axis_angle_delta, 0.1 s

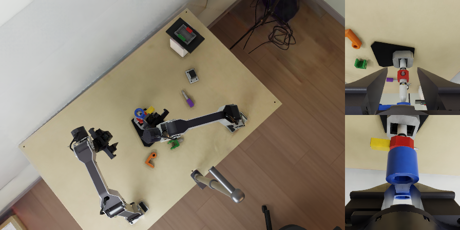R 293 10 219, 70 11 -71, -16 99 0, 22. L 333 189 180, 0 -50 -87, 100 -1 0, 54. Camera 44 72 1495, 14 -13 -98, -66 -75 0

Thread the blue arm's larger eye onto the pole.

right position: 0.0 0.0 -1.1; rotation: -0.86 0.51 0.01 1.1; gripper: 0.5
left position: 0.0 0.0 0.0; gripper: 5.4
